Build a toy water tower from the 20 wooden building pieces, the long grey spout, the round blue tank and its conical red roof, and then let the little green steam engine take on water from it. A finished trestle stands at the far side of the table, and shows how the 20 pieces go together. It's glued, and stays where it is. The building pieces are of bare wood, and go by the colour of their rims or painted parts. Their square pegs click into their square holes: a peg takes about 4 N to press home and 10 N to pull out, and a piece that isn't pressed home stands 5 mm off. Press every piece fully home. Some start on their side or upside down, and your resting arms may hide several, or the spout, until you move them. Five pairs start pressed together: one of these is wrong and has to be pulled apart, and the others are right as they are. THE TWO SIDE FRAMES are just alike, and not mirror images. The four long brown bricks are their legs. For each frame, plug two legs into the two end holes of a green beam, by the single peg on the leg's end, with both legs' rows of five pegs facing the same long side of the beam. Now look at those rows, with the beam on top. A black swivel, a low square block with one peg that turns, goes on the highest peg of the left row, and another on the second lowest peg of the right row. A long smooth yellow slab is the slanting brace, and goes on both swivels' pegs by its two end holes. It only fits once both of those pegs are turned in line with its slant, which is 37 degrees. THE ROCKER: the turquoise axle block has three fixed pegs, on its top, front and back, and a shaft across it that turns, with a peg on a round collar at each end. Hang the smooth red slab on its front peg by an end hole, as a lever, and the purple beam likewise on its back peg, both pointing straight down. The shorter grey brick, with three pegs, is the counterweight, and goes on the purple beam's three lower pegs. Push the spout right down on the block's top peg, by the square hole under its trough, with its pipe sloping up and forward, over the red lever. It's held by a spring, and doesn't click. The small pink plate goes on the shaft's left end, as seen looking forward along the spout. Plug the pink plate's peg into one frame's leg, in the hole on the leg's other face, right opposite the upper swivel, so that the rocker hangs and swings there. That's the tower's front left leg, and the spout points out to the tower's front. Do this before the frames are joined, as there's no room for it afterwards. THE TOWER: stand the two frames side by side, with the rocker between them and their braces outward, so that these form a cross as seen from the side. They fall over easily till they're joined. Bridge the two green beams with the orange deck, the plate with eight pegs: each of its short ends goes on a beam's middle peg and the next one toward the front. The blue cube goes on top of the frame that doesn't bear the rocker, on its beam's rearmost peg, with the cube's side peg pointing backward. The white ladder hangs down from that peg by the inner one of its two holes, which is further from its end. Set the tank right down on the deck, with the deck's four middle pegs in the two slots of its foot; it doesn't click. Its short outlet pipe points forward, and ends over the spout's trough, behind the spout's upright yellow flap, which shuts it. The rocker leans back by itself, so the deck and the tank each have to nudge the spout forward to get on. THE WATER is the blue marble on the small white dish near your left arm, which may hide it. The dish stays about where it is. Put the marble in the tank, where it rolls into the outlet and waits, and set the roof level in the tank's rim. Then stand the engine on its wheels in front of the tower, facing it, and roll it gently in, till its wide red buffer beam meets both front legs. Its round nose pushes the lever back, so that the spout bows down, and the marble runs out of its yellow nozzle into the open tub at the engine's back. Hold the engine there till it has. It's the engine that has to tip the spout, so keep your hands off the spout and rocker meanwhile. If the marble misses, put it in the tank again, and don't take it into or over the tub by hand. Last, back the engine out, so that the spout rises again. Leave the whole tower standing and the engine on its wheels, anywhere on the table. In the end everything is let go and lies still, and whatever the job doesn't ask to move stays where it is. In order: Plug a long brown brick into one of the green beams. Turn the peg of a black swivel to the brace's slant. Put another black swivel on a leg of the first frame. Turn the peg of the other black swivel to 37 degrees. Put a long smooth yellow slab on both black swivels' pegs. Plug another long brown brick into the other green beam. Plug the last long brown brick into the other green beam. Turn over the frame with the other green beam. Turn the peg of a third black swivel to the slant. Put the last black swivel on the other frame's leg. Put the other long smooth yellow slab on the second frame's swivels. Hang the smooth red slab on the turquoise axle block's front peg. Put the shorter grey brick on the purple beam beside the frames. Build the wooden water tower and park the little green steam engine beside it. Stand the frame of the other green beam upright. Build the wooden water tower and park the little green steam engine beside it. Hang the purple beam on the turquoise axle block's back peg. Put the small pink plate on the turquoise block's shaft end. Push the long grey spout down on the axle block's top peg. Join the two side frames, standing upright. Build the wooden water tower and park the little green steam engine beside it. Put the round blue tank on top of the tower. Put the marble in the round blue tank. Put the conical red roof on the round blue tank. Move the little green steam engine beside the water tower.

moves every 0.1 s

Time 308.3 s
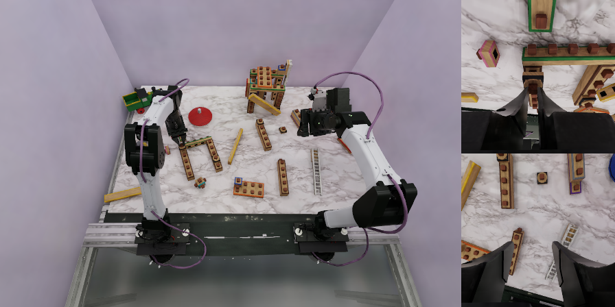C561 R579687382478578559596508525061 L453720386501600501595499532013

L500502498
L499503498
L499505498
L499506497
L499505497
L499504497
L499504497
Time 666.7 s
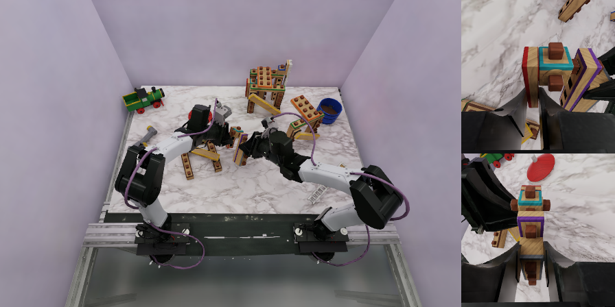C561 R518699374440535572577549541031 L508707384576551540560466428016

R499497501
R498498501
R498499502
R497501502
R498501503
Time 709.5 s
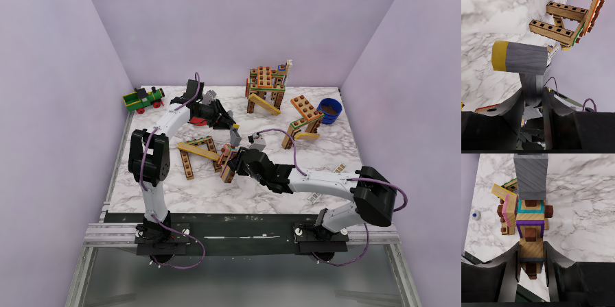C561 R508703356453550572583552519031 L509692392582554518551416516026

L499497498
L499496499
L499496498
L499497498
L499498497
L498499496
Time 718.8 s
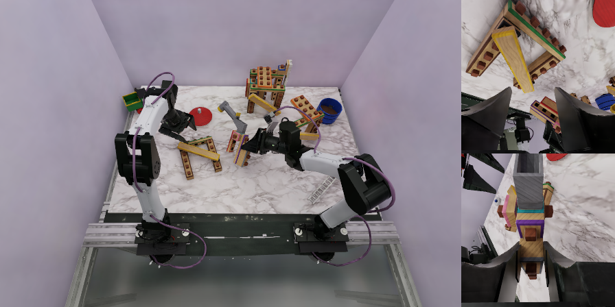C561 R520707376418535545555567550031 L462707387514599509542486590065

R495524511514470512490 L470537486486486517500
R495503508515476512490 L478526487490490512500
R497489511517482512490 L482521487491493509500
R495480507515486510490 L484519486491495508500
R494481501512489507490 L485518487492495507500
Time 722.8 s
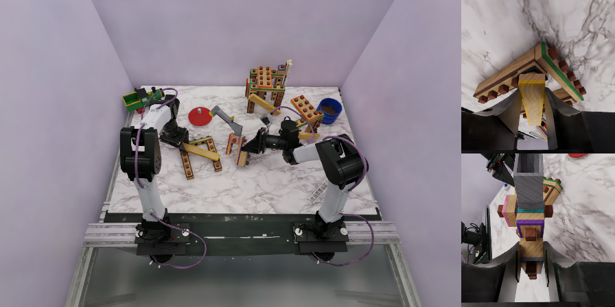C561 R519713379406521527534564569031 L455724384500600500533500594031

L500499499500501500470
L500499500500501500470
L500499500500501500470
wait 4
L501488498500503500490
L501477496499505499490
L506463497504515501490
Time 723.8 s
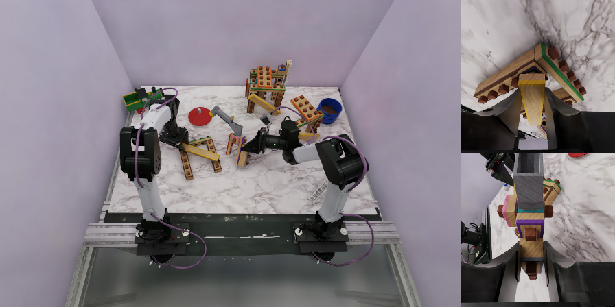C561 R519713379406521527534564569031 L455723383500600499535501594031

L511451500510524503490
L520441499517535505490
L527430496523543507490
L530421494527548508490
L527420495529548509490
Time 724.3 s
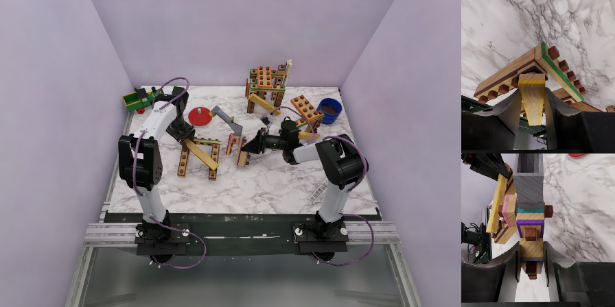C561 R519713379406521527534565569031 L463708380497599514571492570031

L523424497530547512490
L520429500531547514490
L523432503534548516490
L527433506538548516490
L531438511542548517490
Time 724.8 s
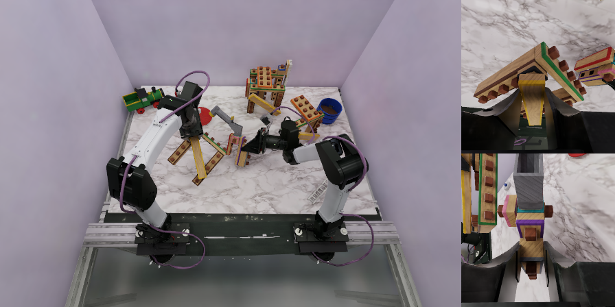C561 R519713379406521527534565569031 L472689375500590543599493515031

L534445513544546518490
R500500501 L537458514545544519490
R500501501501500499490 L541466516546542519490
R499500503503500499490 L543473511546539517490
R498499506506500498490 L544475506545536515490
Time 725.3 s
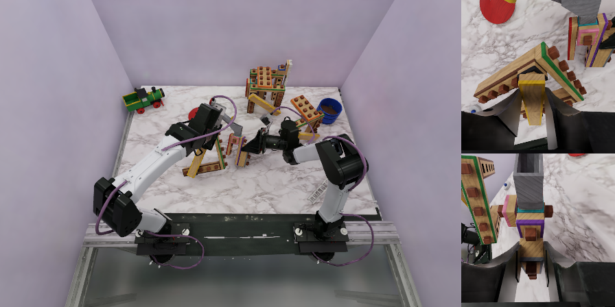C561 R519714379406521527534564569031 L485689371516573567588520457031

R493493512511500498490 L539477501541531511490
R488487518515500498490 L533477498537526508490
R480477519517500498490 L525477499531518504490
R475468520519500499490 L519478500526513501490
R475470505515498500490 L514473505521507497490
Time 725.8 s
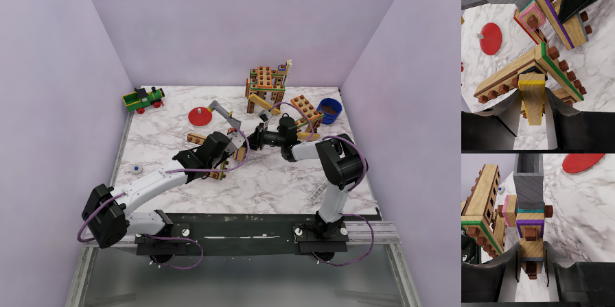C561 R516710384407520531536554576031 L493697363529563572564544436031

R478472492511497501490 L511469509518503494490
R485478492508498501490 L509465512516500492490
R490485496506499501490 L508464512516499491490
R494494499504500500490 L508466511515499491490
R495499500 L507467510514498491490
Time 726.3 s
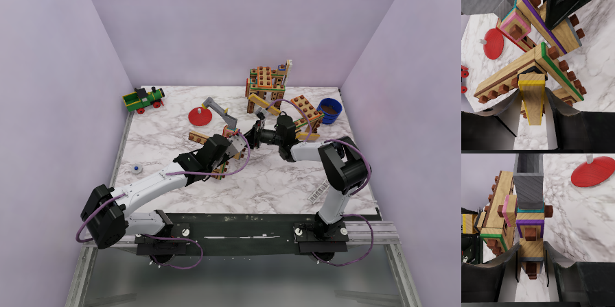C561 R513704382406516530534549580031 L493696364530560574561547436031

R495500499 L507467510513498491490
R495499499 L507469510512498491490
R495499499 L507475509510499492490
R496499499 L507483508507499494490
R498499500 L506491506504500496490
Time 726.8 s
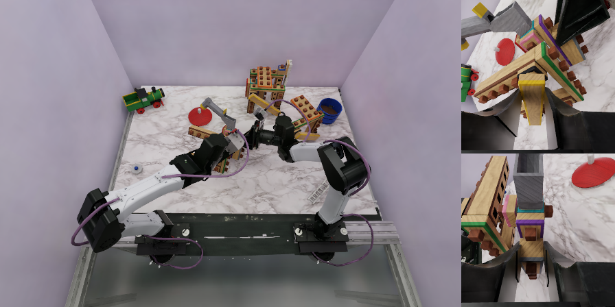C561 R512704382406517530534548581031 L494689366532551580565550442031

L505496503502500497490
L503499502
L502501500
L501503500
L500504499
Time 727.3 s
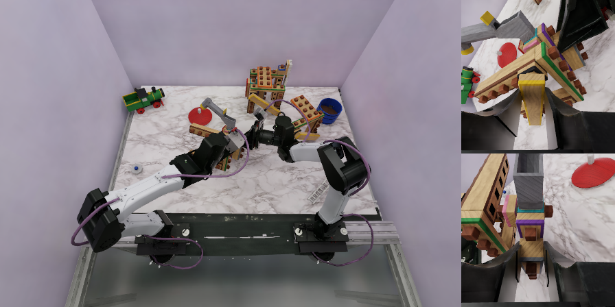C561 R512704382406517530534548581031 L495688366533548581566550444031

L500504499
L500504499
L501503499
L501502499
L501502499
L501502499
L501502500
L501502500
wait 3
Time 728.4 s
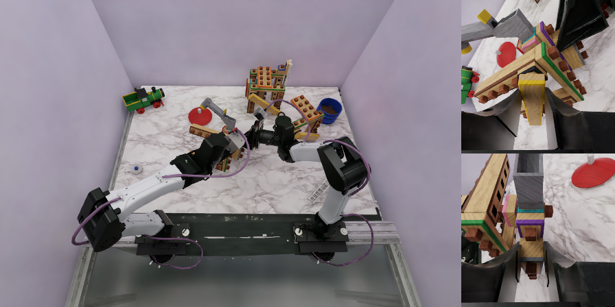C561 R512704382406517530534548581031 L495689366533549581566550443031

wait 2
R499499499
R499499496
R499499496
R499499496
R499499496
R499500496
R499500496
R499500496
R500500497
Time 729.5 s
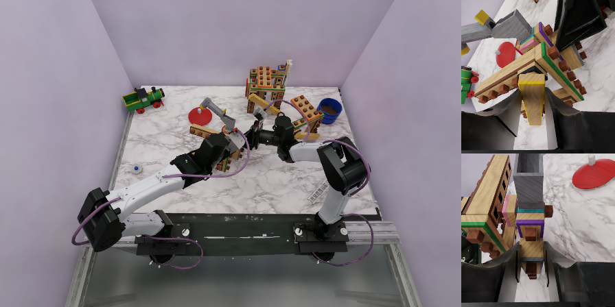C561 R511704381406516530534547581031 L496689366533549581566549443031

R501500497
R501499497
R500498496
R499497497
R499498496
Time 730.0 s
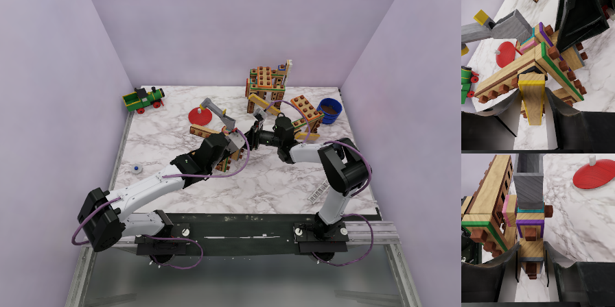C561 R511703381406516531535547581031 L495689366533549580565549443031

R499499497
R499499497
R499499497
R499499497
R499499497
R499499497
R499500497
R499500498
R499500498
R499499498
R499499498
R499500498
R499500498
R499499498
R499500498
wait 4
R500502497
R500505495
R500504495
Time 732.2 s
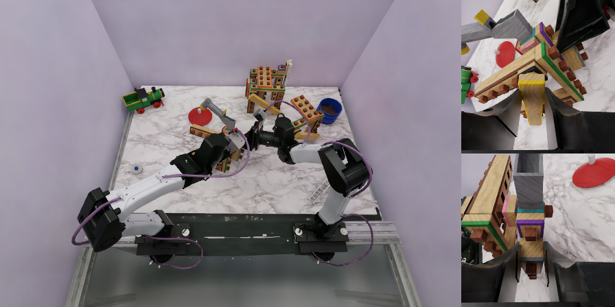C561 R511704380406517531535548580031 L495689366533549580565549443031

R500503496
hold
R502502502 L500497501
R503502502 L500497501
R503503502 L500497501
R502502502 L500497501
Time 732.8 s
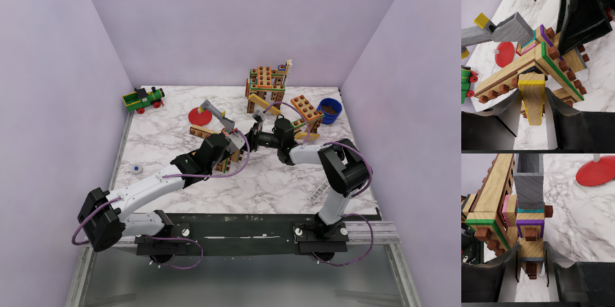C561 R511704378406517530534548581031 L495689366533550580565549442031

R502502502 L500497501
R501500502 L500497501
R501498503 L500497501
R501498503 L500497501
R501498503 L500497501
R501498503 L501498500
R501498503 L501498500
R501498502 L501498500
R500498502 L500498501
R500498502 L500498501
R500499502 L500498501
R500499502 L500498501
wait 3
R496494491501496501490 L500501500500500500490
R492489481503491503490 L501504499499501501490
R487481470505485505490 L501509499497501502490
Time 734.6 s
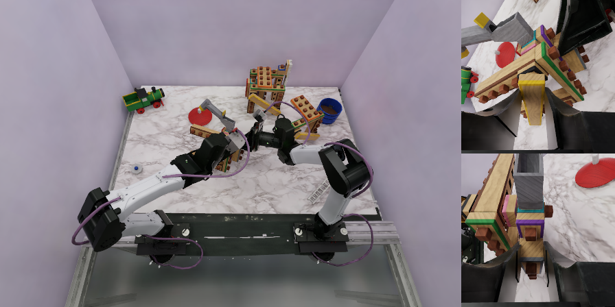C561 R511703379406516530534547581031 L496689366534549581566549443031

R482475460507478507490 L500515499496501503490
R479472453508475508490 L499520498495501504490
R476470448508472509490 L499525497493502505490
R477470449508473509490 L499525497494502505490
R477471449509473509490 L500525497494502505490
R478473453508476508490 L499525497494501505490
R478475457507478507490 L499525497494501505490
R484483470505486505490 L499519498495501504490
R489492483503493502490 L499514498496501503490
R495499492501497500490 L500508497498501502490
R501506500499502499490 L500503497499501501490
R500506499 L500503497
R499505499 L499503498
R499505499 L499503498
R499505499 L499503498
R499505499 L499503498
R499505499 L499503498
R499505499 L499503498
R500505499 L499503498
R500505499 L499503498
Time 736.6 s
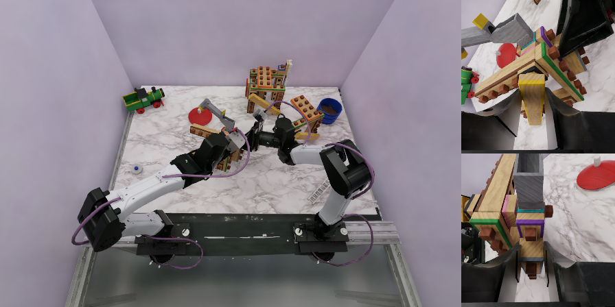C561 R511702378406515530534547582031 L496688366534548581566549443031

R500505499 L499503498
R500505499 L499503498
R501505499 L500503498
R501504499 L500503498
R501504499 L500502498
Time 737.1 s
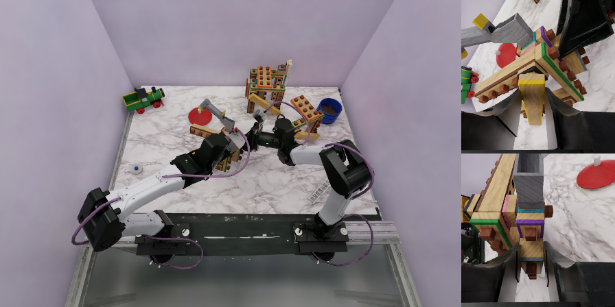C561 R511702378406516530534547582031 L496688366534549581566549443031

R501503499 L500502499
R500503500 L500502499
R500502500
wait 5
R500501500500500500518
R500501500500500499518
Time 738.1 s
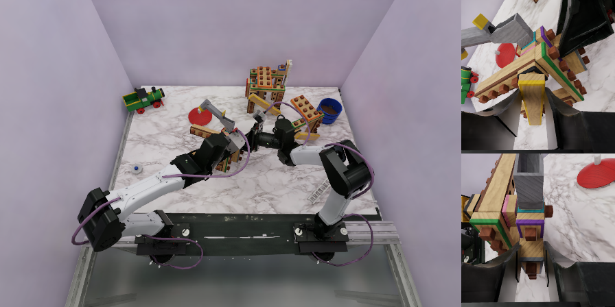C561 R510702378406515530534547582039 L496689366534549580565549442031

R500501500500500500517
R501503501
R502503501
R502503501
R502504501
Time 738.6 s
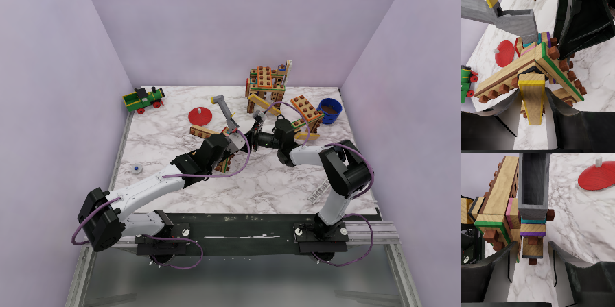C561 R510702378406515530533546582048 L495689366533550580565549442031

R502504501
R502503501
R502503501
R502503501
R501503500
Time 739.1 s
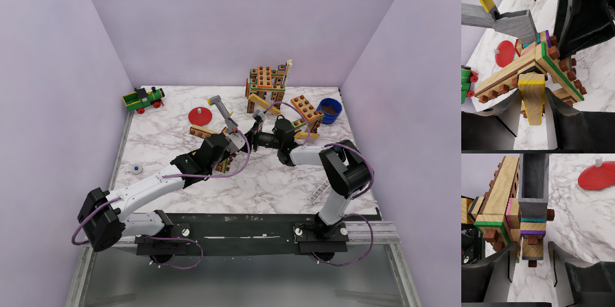C561 R510702378406515530533546582048 L495689366533550580565549442031

R501503499
R500503499
R501503499
R500502500
hold
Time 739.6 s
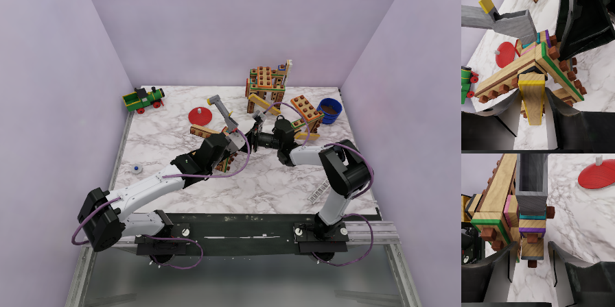C561 R510703377406515530533547582048 L496689366534549580565549443031

hold
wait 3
R511501497495500498500
R523501495490500496500
R541496501482509493500 L505502497498502498490
R555486509476519492500 L509504494496503495490
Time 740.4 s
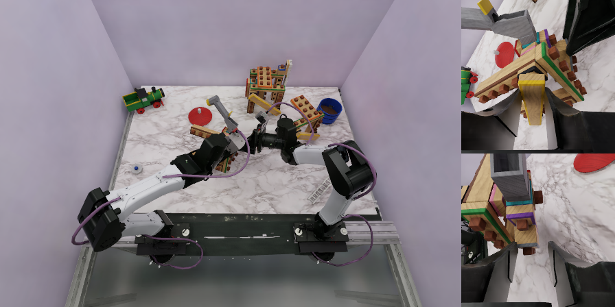C561 R516705377407523530538554575048 L496689366535549580565548442031

R560474513470531489500 L513498492491505485490
R564473518464541485500 L515493492486506477490
R570476514459550481506 L511473492481506464490
R580480508458557477506 L507453492478505454490
R596486496459564473508 L502422492480506445490
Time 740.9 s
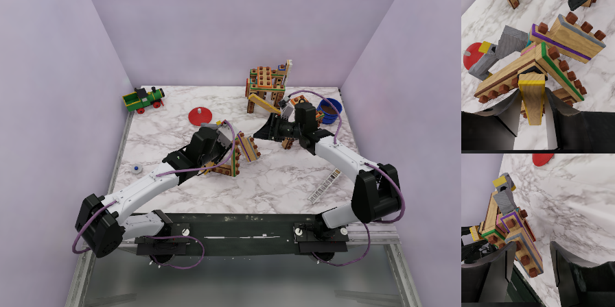C561 R537691381431551551569567528054 L498687364552550570574515434031

R603487481459566472500 L505397491484509438490
R599483477464567471506 L515397499488514438490
R598480479468568469500 L524408505491519440490
R590485499475567463506 L535449515490523448490
R583494516479566459500 L540484522487526454490
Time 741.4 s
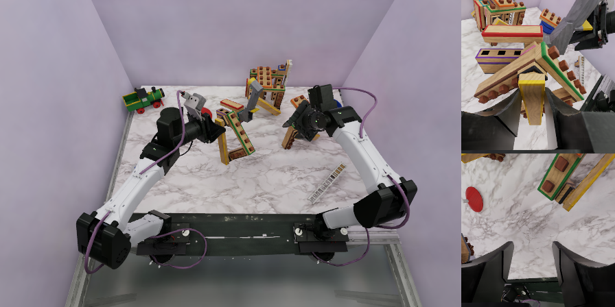C561 R566681381496583555577538449062 L499663371576516563563459434031

R567506532485557456505 L539524516483527463490
R555509538492548455500 L533553507479527469490
R539503531498534461500 L522561492479524475490
R529494526504524467500 L514555483482522478490
R524487513506516476500 L506542479487518483490
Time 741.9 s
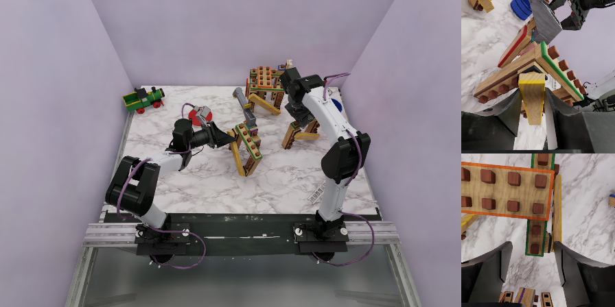C561 R578689398551579533553502415066 L508692375590508543533424444031

R520483504506510483500 L502534480491514486490
R516482497504506488500 L500526485494510491490
R513483497504504491500 L499524489495507494490
R510485498503503492500 L498514494497504497490
R508488498503502493500 L497506498499502498490
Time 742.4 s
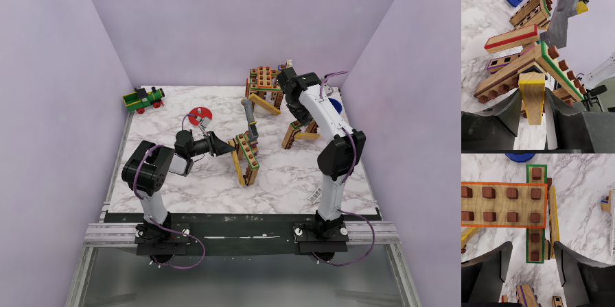C561 R580687399558575532548500412066 L509701372593501536523420444031

R508488498503502493500 L497505500498501499490
R506490499502502494500 L497505501499501500490
R505492499502501496500 L497507501
R503494500501501497500 L497508500496501500490
R502500499 L497508500495501500490
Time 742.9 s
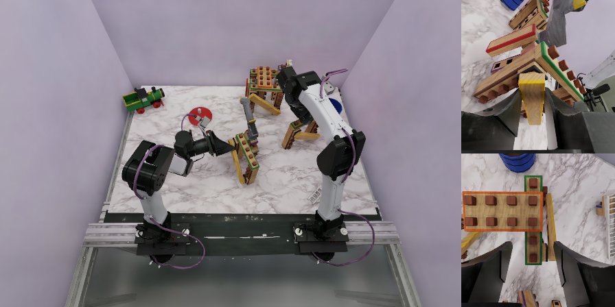C561 R582684398563571533547500412066 L509700372593499536522422441031

L497509500495501500490
L497509500494501500490
R499502501 L498508500494501500490
R499502501 L499507498495502500490
R499501501 L500505497497502501490
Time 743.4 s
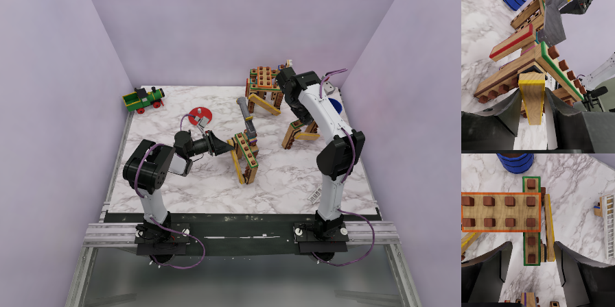C561 R582684398564570532546499411066 L508701373593500537522420444031

L501504497498502501490
L502503496498502501490
L502503496498502501490
L501503496
L501503497
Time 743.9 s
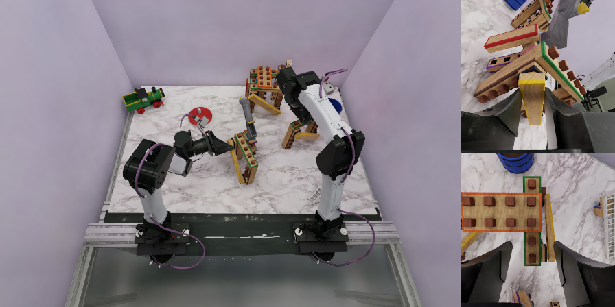C561 R582684398564570532546499411066 L508702373593500537522420444031

L501503497
L501502497
L501502497
L501502497
L501502498
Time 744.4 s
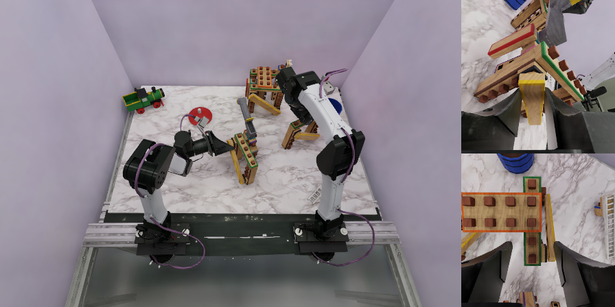C561 R582684398564570532546499411066 L508702373593500537522420444031

L501502498
L500502498
L500502499
L500502499
L500502498
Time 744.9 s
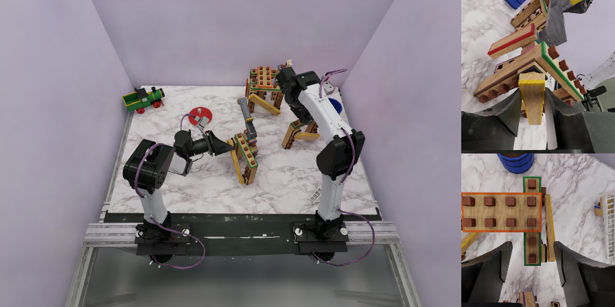C561 R582684398564570532546499411066 L508702373593500536522420444031

L500502498
L500502499
L500502499
L500502499
R499510504502500501500 L500502499
R499519508504499502500 L500502499
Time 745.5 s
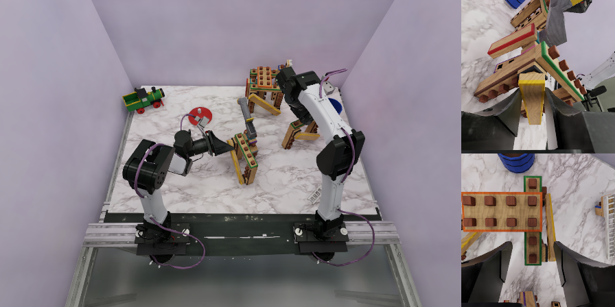C561 R582685399563570532547499411066 L508702373593501536522420444031

R500527506503500501500 L500502499
R502526503502500501500
R503513502504500501500
R504508500503500501500
R504500498503500501500
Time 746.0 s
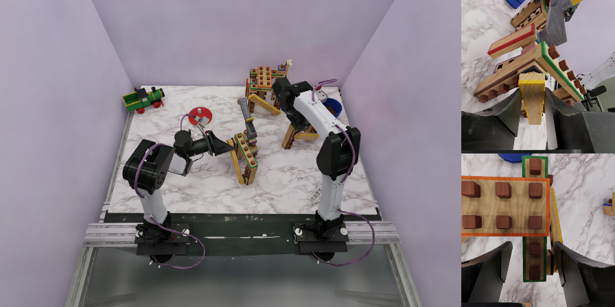C561 R582697399564571531547496412066 L508702373593501536522420444031

R503494498504500501500
R503492498504500501500
R503491497503500501500
R504491497
R504492496
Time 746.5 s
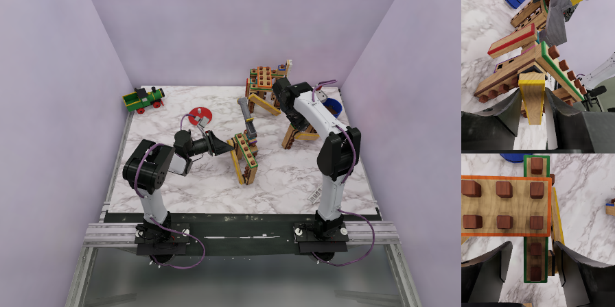C561 R581697399563571532547497412066 L508702373593501536522420444031

R503493496
R503495498
R502498500
R501502501
R502503500
